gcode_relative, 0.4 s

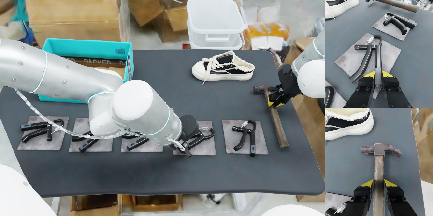R 823 -469 44, 15 17 -97, 0 -98 -17, 25. L 639 -112 21, 24 -37 -90, -85 -53 0, 16. Camera 141 -4 849, 63 -3 -77, -2 -100 2

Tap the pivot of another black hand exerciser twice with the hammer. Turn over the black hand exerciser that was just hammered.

T1 G91 G1 X2.1 Y0.5 Z-15.6 A-0.5 B0.9 C0.2 S0.0
T2 G91 G1 X0.0 Y0.0 Z0.0 A0.0 B0.0 C0.0 S0.0
